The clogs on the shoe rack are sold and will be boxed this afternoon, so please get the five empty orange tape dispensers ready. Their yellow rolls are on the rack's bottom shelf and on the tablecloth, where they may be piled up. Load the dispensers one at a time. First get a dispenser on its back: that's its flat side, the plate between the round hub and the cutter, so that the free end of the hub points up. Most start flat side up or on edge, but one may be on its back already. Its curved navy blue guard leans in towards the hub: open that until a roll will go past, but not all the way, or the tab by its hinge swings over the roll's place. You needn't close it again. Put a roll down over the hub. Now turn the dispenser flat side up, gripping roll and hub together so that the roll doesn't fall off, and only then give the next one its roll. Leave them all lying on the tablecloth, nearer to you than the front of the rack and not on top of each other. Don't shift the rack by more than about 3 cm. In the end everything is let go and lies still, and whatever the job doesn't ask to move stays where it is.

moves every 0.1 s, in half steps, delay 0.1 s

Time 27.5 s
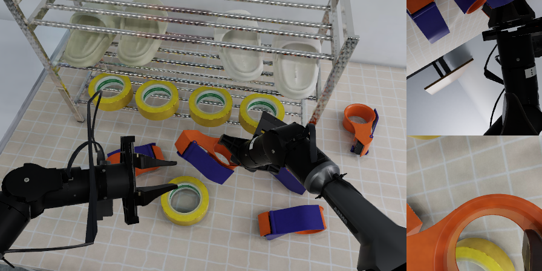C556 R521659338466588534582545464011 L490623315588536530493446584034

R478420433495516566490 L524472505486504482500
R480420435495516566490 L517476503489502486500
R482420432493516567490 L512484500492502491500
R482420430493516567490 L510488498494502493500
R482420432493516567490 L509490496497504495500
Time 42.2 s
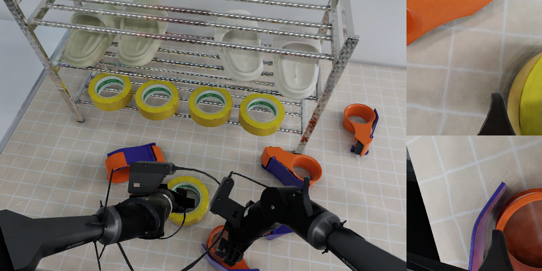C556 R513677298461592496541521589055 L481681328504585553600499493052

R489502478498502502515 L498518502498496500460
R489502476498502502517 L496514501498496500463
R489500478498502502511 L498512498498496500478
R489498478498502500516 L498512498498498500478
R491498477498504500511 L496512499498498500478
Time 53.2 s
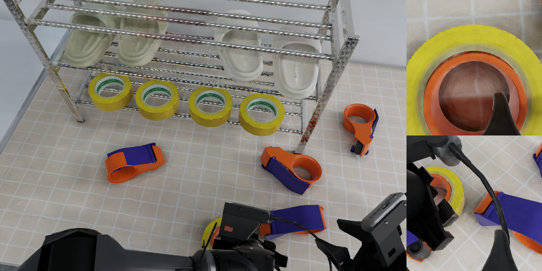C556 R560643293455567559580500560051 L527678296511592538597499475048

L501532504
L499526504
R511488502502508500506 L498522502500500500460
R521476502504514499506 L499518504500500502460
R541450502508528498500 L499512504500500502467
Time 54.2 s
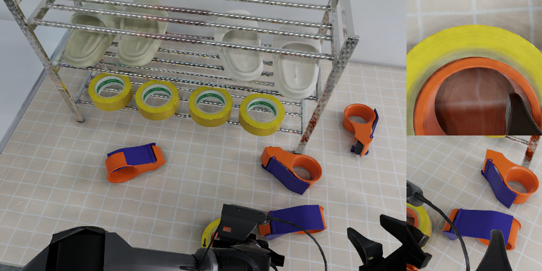C556 R573623290482560578597495525056 L527681297511592537597498476029

R546412458514564509500 L507460507501500496490
R528426459513558522500 L512442508503500493490
R497466484505538542500 L508414511500498490490
R475498505500518557500 L507390513497494486490
R457516519495506564500 L502386522486486472490
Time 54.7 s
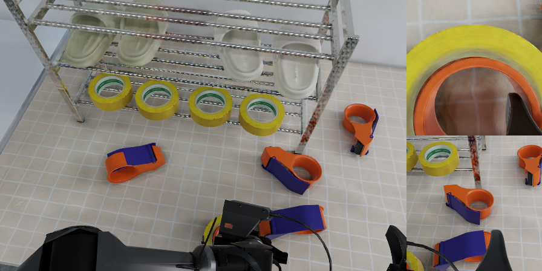C556 R576611284500553585599514492056 L528673298514592536597495476029

R448524525492498569500 L496390529474478463490
R450526525486500570500 L491410537466472456490
R454526524483500567500 L492426538464470454490
R444526518479498566500 L497432537466470452490
R442526514475498564500 L497436537465470450490
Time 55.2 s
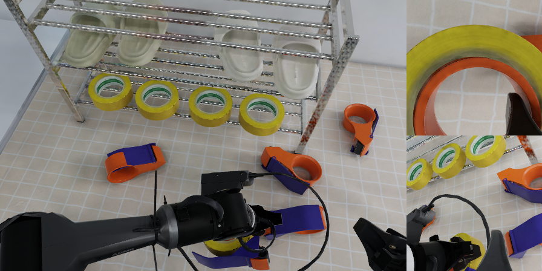C556 R563617287470554579581558491056 L525658306530593521595469501029

R441526510470498561500 L497434537467470450490
R442524508467500560500 L500432539467470448490
R442524506463502559500 L502428538467470448490
R444524503461502557500 L500428541467468448490
R443524500458502554500 L500426539467468448490
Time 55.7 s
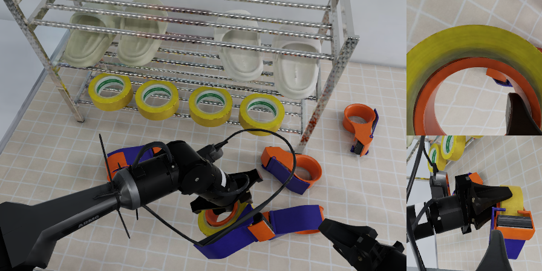C556 R549622286444553564550583475056 L522650313553585507579448533029

R442524496455502550500 L498426541467468448490
R443524493453504549500 L498424539467468448490
R446524495450504545500 L497424537465468448490
R453518520448508543500 L497422537465468448490
R460514543447510542500 L497422535465468448490
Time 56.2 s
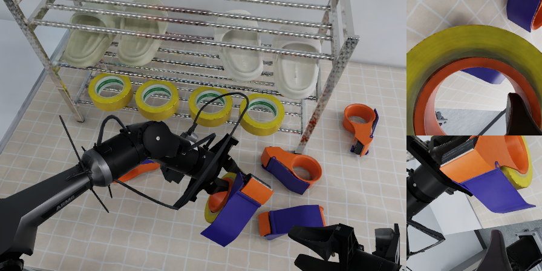C556 R536627283426549545522582447056 L519641322575566503550440563029

R472522583449516539500 L495422534465470448490
R483528614450522537500 L495422534465470448490
R492532618459522529500 L495426527470476455490
R498536607466522523500 L498432521476480462490
R501532582475516515500 L499442513483486469490
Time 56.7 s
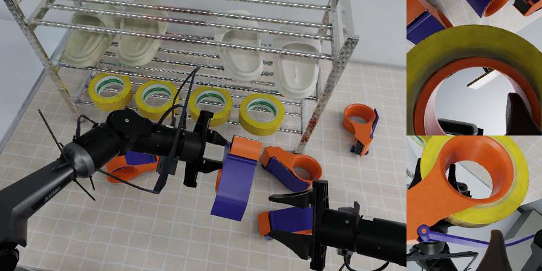C556 R532634302418544537496559419056 L517633330588546509519447583029

R500524559482512510500 L500448508488490474490
R501516543489508506500 L500454502492494479490
R503514532493508504500 L502456500494496483490
R503508524496506501500 L502460498497498484490
R504506518 L503464495497500486490
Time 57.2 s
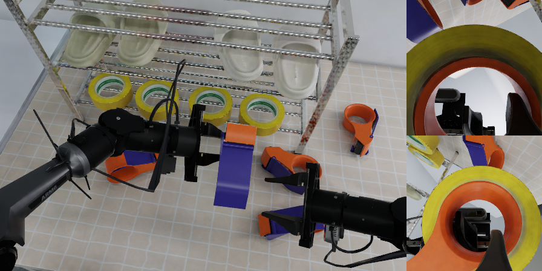C556 R531638309418543537488551415056 L516631332591540512510451586029

R503502514 L504470497498500490490
R502502512 L504474499498500492490
R502502512 L504474499498500492490
R504502511 L504474499498500492490
R504502511 L504474499498500492490
R504502509 L504474499498500492490
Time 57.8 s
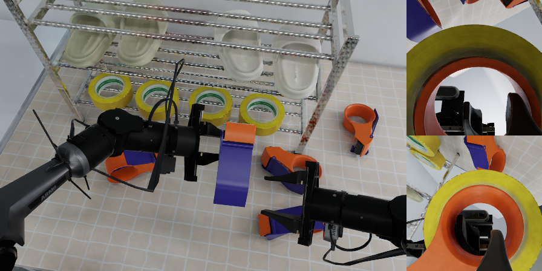C556 R531638309418543537488551415056 L516631332591539512510451586029

R504502507 L506472499498500492490
R504502507 L504474499498500492490
R503502505 L504478499500500492490
R501502506 L504480499501500494490
R501502506 L504482497
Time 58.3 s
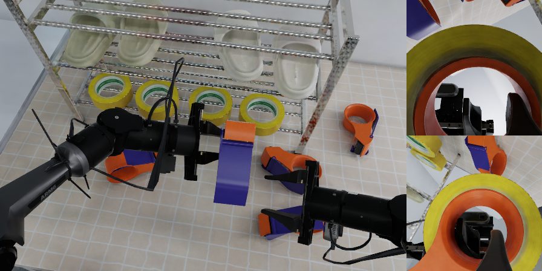C556 R532638310418544538488551415056 L516630332592539512509451587029

R503502505 L504482497
R503502504 L504482497
R501500504 L504482497
R501500504 L504482497
R501502504 L504482499
R501502504 L502484500
R501500504 L502486500
R501500504 L502488498
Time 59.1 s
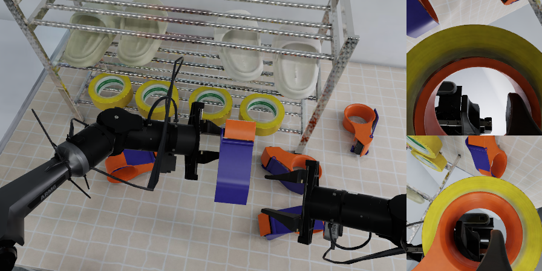C556 R532638310418544538488551415056 L517629332592538512509451587029

L502488498
R501502504 L502488498
R501502504 L502488498
L502488498
L502488498
L502488498
L500490500
L500494500
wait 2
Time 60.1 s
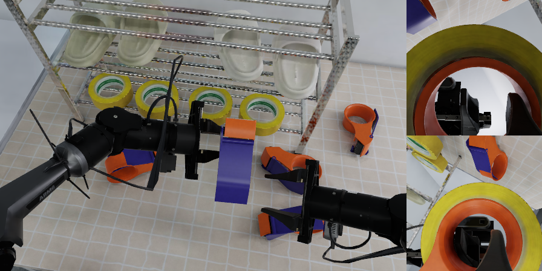C556 R532638311419544538487551415056 L517628332592537512508451587029

hold
R488500502500498502500
R475498505498496502500
R457500509498494502500
R448500513498494502500
R448504513
R453504512
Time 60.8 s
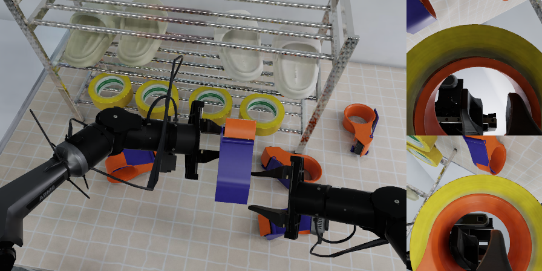C556 R523639312416543534491550414056 L517628332592537512508451587029

R465504509
R471504508
R479504506
R482504504
R490502502500500502460
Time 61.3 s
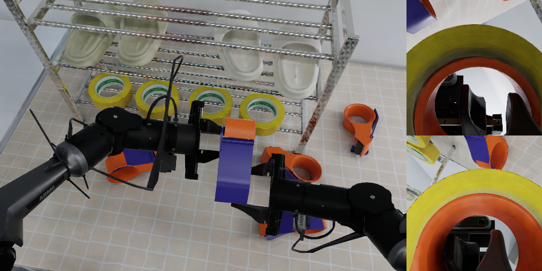C556 R517640314416543534490550414056 L517628332592537512508451587029

R496500501500500502460
R498500500500500500460
R500500500498500500467
R500500500498502500467
R500500500498502500467
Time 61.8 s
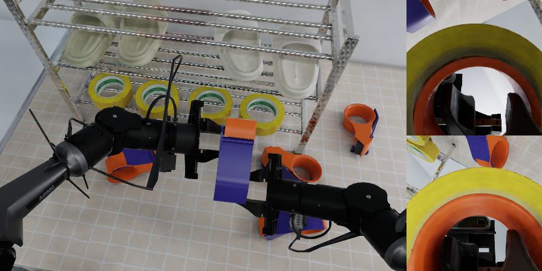C556 R516640314416543534491551414034 L517628332592536512508451587029

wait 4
R500492502498502502490 L500510500498500502525
R498486502501502504490 L498518500499500504525
R498480502501500506469 L492524500497500507517
R496470501509498506469 L485538497496502511500
R498466498511494506469 L471542496494502511500
R499464496512494508490 L458544494495502513500
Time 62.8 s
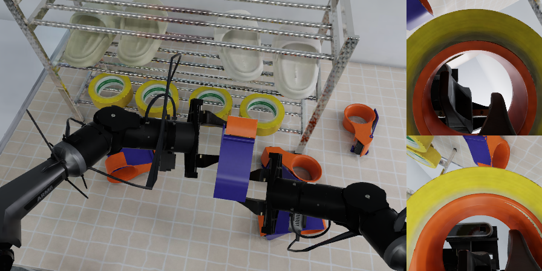C556 R516640315417543535487547413032 L516626332593536512507451587052

R507470494511492506490 L443538493495502513500
R515476493511492504490 L437530493494504511500
R529480494511494496490 L455530491494504509500
R540484496511494485490 L476532491494502509500
R571496500506496468490 L488536492494502509500
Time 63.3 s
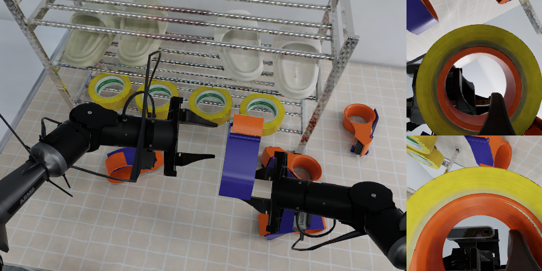C556 R521641315418545536488547413032 L507625333592537512508451587052

R599504504503500456490 L493536493493502507500
R628516506499504445490 L502548489508514511526
R642524507497506437490 L511560483521524514526
R651528508494506432490 L516566480536536515521
R655528509492508432490 L522570477542542516509
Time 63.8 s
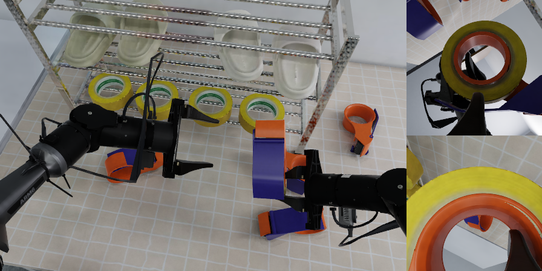C556 R545648317442574535501543410032 L508627331592538509517440578082

R659530510492508430490 L523570475546544517500
R663532509490508431490 L523568473548544517500
R666534511490508431490 L523568473550544516500
R668532512490510431490 L521570475551546518500
R668530510488510431490 L522570477551546518500
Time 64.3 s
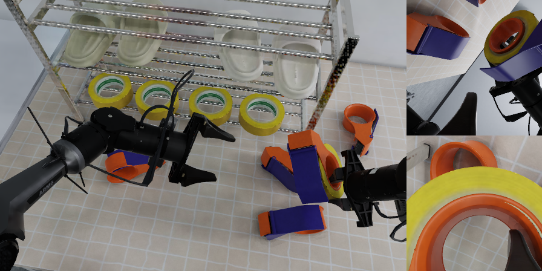C556 R577657318485595528513530405032 L513635327590543497540419544085

R668528510487510429490 L520570478553544518500
R662526512490508431490 L519570476553544518500
R656524513491506435490 L520570478553544518500
R631524514493504444490 L519572482553542518500
R610526510494504452490 L519572482553542518500
